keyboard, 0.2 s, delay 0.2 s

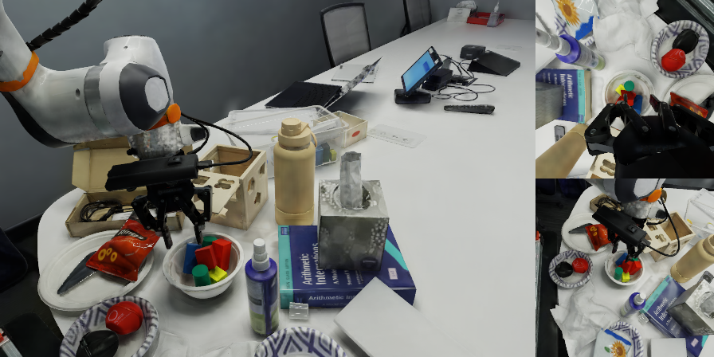R -169 442 506, 12 97 -20, -99 12 -3, 54. Camera 558, -2 53 85, 100 4 0

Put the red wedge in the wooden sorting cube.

> d4 r2 w4 q1
